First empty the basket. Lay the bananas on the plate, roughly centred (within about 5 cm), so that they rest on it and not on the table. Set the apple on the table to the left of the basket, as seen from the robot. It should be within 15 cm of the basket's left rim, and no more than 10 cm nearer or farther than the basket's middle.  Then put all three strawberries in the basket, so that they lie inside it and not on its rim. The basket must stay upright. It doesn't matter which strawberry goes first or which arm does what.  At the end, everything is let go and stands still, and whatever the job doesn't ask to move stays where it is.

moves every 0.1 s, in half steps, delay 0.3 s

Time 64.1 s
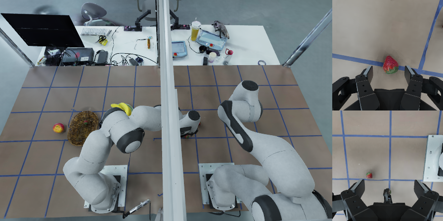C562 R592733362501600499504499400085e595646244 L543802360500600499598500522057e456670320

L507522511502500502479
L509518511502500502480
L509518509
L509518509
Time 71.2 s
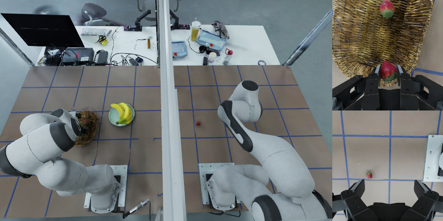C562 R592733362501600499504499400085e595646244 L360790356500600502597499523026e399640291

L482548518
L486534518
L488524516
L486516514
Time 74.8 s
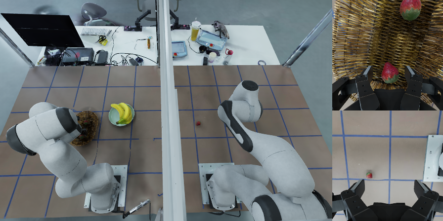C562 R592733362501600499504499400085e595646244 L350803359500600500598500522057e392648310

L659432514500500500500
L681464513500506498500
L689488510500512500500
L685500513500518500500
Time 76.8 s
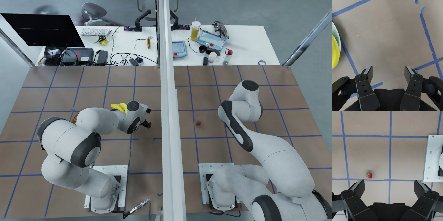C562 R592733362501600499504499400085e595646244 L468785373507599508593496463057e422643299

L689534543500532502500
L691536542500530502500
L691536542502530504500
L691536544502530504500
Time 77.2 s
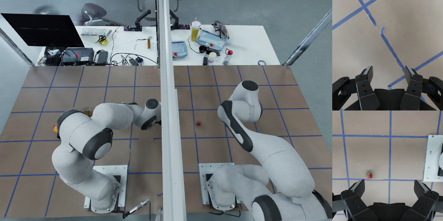C562 R592733362501600499504499400085e595646244 L495785376510599508584496447057e430648307

L689538545502528504500
L681540544502522504500
L673542545502518504500
L657546545503512506500
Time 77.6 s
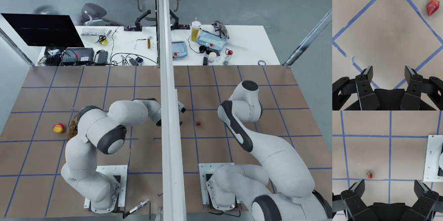C562 R592733362501600499504499400085e595646244 L522785379512599508575496434057e441656315

L647546544503506506500
L628550542503502506500
L616552542503500508500
L596558540505498507500
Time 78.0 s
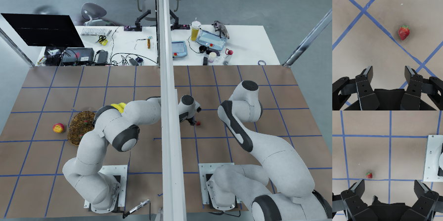C562 R592733362501600499504499400085e595646244 L544785382514599507569495427057e451666320

L583562538505496507500
L561566533507496507500
L542568529507496507500
L523558525507496507500
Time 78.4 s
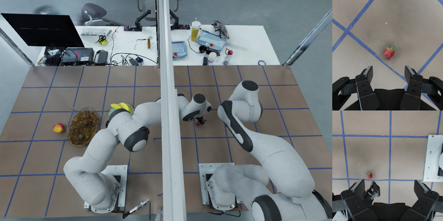C562 R592733362501600499504499400085e595646244 L563788384515599505566494425057e461679324

L511546521507496509500
L504536518507496509500
L500528516507496509500
L500526514507496509500
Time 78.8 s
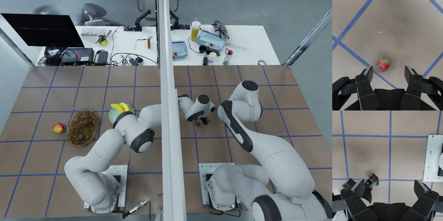C562 R592733362501600499504499400085e595646244 L569792386515599504566493425057e465688325

L498528512507496509500
L501528510505496507500
L503522506
L504514503
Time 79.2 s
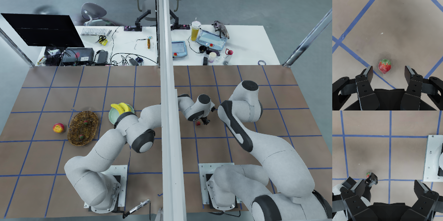C562 R592733362501600499504499400085e595646244 L569794387513599505567495426057e466690325

L501504504
L499496504
L496492502
L496492501
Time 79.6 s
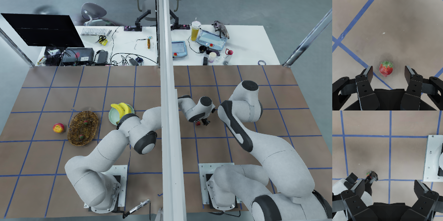C562 R592733362501600499504499400085e595646244 L570798388511599507568498427057e468693325

L496494497
L496496497
L495498495
L495498495
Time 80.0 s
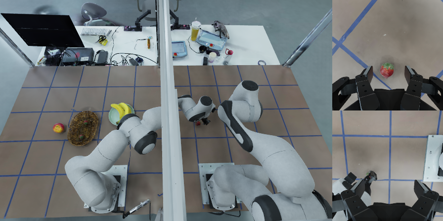C562 R592733362501600499504499400085e595646244 L570797389511599508568498427057e468694325

L495498495
L495498495
L495498495
L495498495
L496496497
L498496498
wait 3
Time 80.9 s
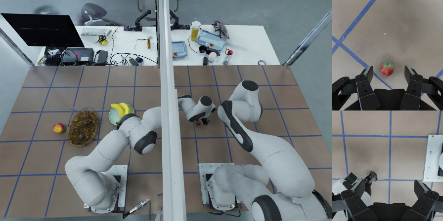C562 R592733362501600499504499400085e595646244 L570797388510599508568498427057e468694325

hold
hold
hold
hold
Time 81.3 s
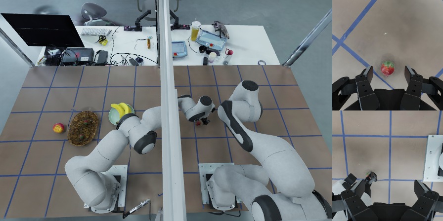C562 R592733362501600499504499400085e595646244 L569797388510599508568498427057e468693325

L502516500
L500532502
L498544502
L501556504
L505554505
L507550507
L507540509
L507530509
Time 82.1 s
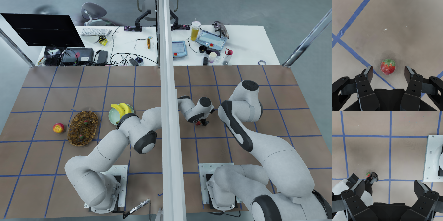C562 R592733362501600499504499400085e595646244 L568800388509599506568498427057e468694325

L509522511504502498479
L510516513504502498479
L510514513504502498480
L510512513504502498495
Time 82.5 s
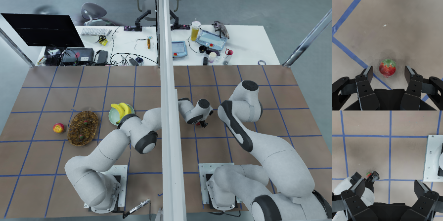C562 R592733362501600499504499400085e595646244 L568805387510599506568498427057e469696326

L510512513
L510512513
L507512511
L505510511
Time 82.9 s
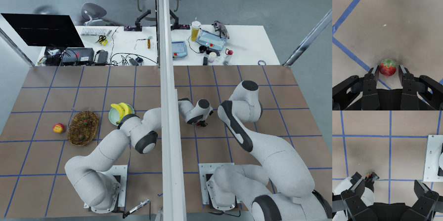C562 R592733362501600499504499400085e595646244 L568805387510599506568498427036e469696326

L505506509
L505502507
L504498503
L502498500502500500464
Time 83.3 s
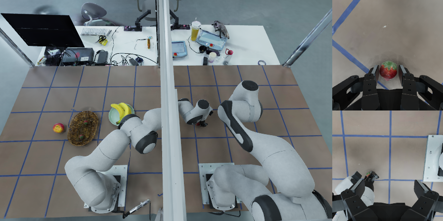C562 R592733362501600499504499400085e595646244 L568807388511599506568497426036e469697326

L502498498502500500464
L499498496502500502465
L498500496500500502472
L498500496500498502473
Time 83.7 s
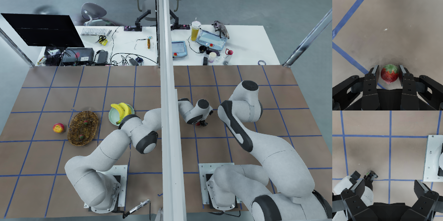C562 R592733362501600499504499400085e595646244 L569807389512599507568497426031e469698326

L496500499500498500473
L496500499
L496500499
L496500499
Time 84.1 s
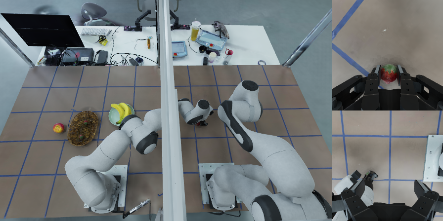C562 R592733362501600499504499400085e595646244 L569807389511599508567498426027e469699326

L496500499
L496500499
L496500499
L496500499
L496500497
L496500497
L496500497
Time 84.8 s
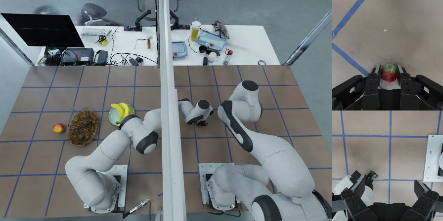C562 R592733362501600499504499400085e595646244 L569807389512599508568498426027e469698326

L496500497
L496500497
L496500499
hold
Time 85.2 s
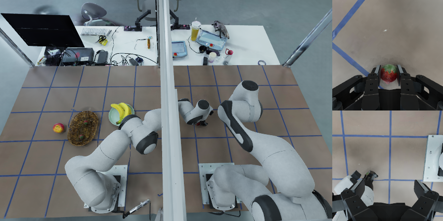C562 R592733362501600499504499400085e595646244 L569807389512599508568498427027e469698326

hold
hold
hold
L486482500
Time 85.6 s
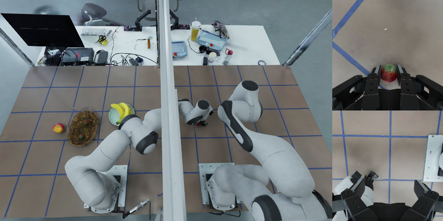C562 R592733362501600499504499400085e595646244 L569807388512599508568498427027e469698326

L471464498
L433446496
L401428494
L364418489
L337416482
L322420476498504500490
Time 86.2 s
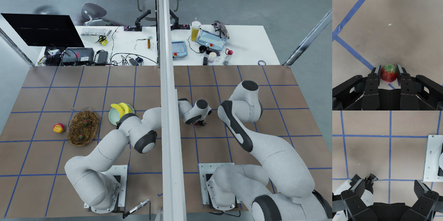C562 R592733362501600499504499400085e595646244 L564805388511599508568498427027e466692326

L317424471
L322430466496504499490
L328434465496504499490
L334436466496504497490
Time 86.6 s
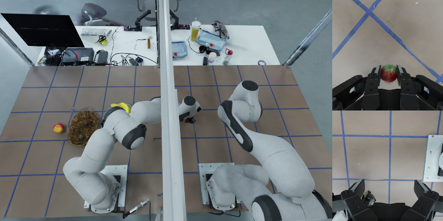C562 R592733362501600499504499400085e595646244 L541796389509599509569500428027e455674324

L339436470496504497490
L341438474496504497490
L342438478
L344440481
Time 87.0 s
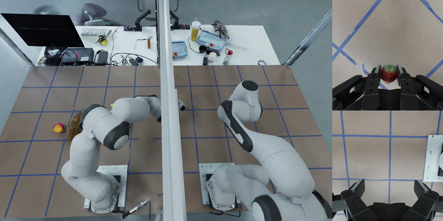C562 R592733362501600499504499400085e595646244 L513789386506600507569501428027e440658318

L345440483499504496490
L345444485
L345446487502504498490
L343448490
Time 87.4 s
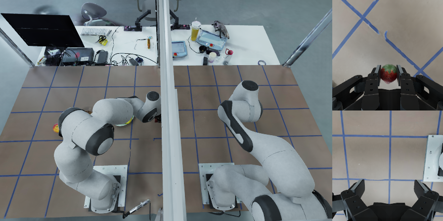C562 R592733362501600499504499400085e595646244 L486783383505600504569499428027e428648308

L340452492500504498490
L340456494
L340458496500502498490
L340464498500502500490
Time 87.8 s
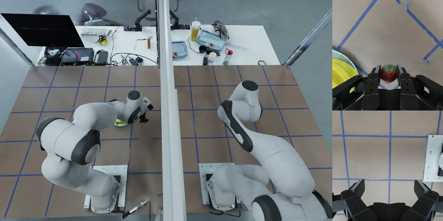C562 R592733362501600499504499400085e595646244 L459778380503600503569500428027e419642298

L340468498
L341476500500504500490
L337482502
L333490505500506502490
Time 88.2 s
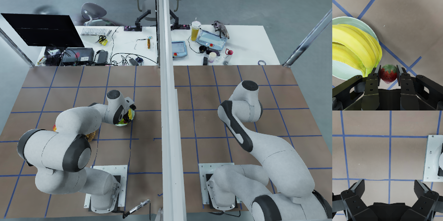C562 R592733362501600499504499400085e595646244 L432776378502600501570499428027e412639289

L332496507501506504490
L330506507501506504490
L330514511501506504490
L329530516501506504490
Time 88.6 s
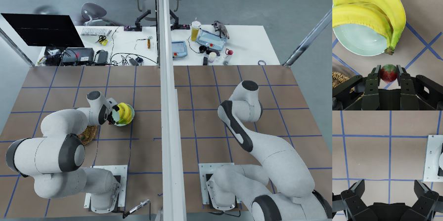C562 R592733362501600499504499400085e595646244 L407776375502600500570498429027e408639285

L327548520502506504490
L332568527502508504490
L335584533501506504490
L362594538500506502490
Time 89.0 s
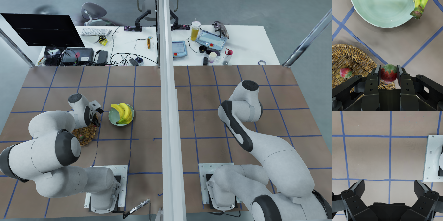C562 R592733362501600499504499400085e595646244 L382778370502600499570498429027e404639287

L384600543
L417594547
L442584548
L462564549
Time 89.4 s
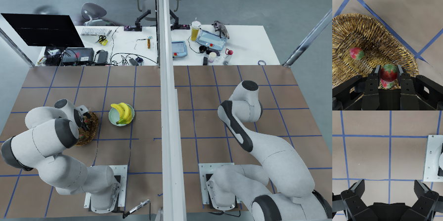C562 R592733362501600499504499400085e595646244 L361789368501600500570499428027e399642298

L476548549
L482532549504504501490
L482522549504504501490
L484512546506504501490
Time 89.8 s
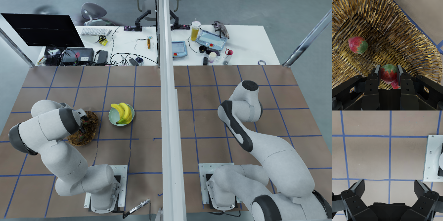C562 R592733362501600499504499400085e595646244 L354800367500600498569498428027e395648311

L484508546506504499490
L483506544506504499490
L483506544506504499490
L483506542506504499530
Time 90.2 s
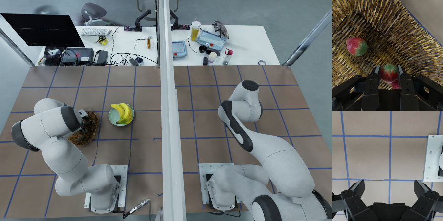C562 R592733362501600499504499400085e595646244 L353803368500600497569498428027e394650314

L485508538504502501530
L488508530502502502530
L492506519500500502521
L497502508500500500509
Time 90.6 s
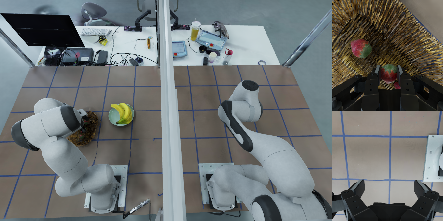C562 R592733362501600499504499400085e595646244 L353803370501600499568499427032e393650315

hold
L504494498
L503492496
L503492496
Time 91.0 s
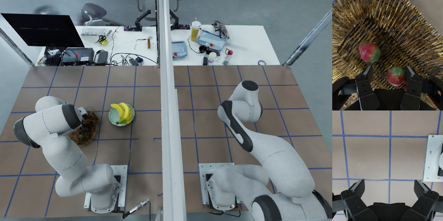C562 R592733362501600499504499400085e595646244 L351805374500600499568499427057e392652318

L503492496
L503492496
L503492496
L503492496
L503492496
L503492496
L503494494
L503496494
L503498496
hold
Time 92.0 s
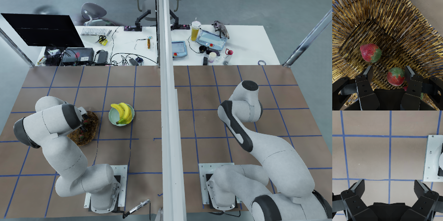C562 R592733362501600499504499400085e595646244 L351804374500600500568500427057e392652318

hold
hold
hold
L498476500
